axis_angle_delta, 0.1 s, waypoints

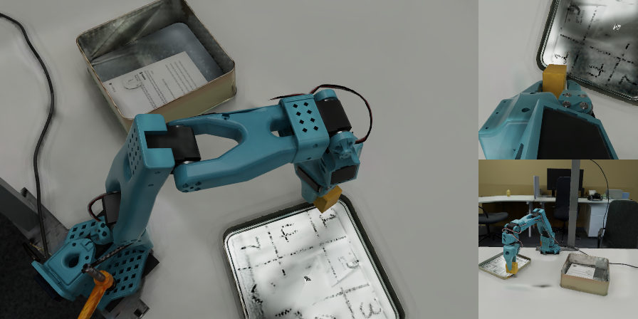R 209 -143 49, 10 -8 -99, -98 17 -11, 24. Camera -10 -207 534, 34 30 -89, 66 -75 0

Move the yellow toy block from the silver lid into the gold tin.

position: 3.4 6.0 4.2; rotation: -0.13 -0.24 0.96 13.0; gripper: 0.9
